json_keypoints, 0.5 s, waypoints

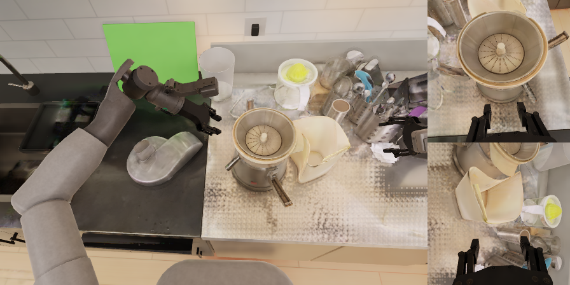R 465 -381 325, 38 55 -74, 81 19 56, 61. L 533 60 277, 1 -71 -71, -100 -2 0, 40. Camera 99 3 911, 50 9 -86, 5 -100 -7
{"right": {"points": [418.9, -447.7, 413.6, 431.8, -388.9, 302.1, 497.6, -373.6, 347.5]}, "left": {"points": [531.9, 144.8, 361.9, 503.4, 59.6, 276.9, 563.6, 60.7, 276.9]}}

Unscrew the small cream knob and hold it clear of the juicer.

{"right": {"points": [418.9, -447.6, 413.5, 431.7, -388.9, 302.0, 497.7, -373.5, 347.5]}, "left": {"points": [529.6, 29.4, 355.8, 499.6, -55.9, 271.4, 559.6, -55.7, 271.2]}}
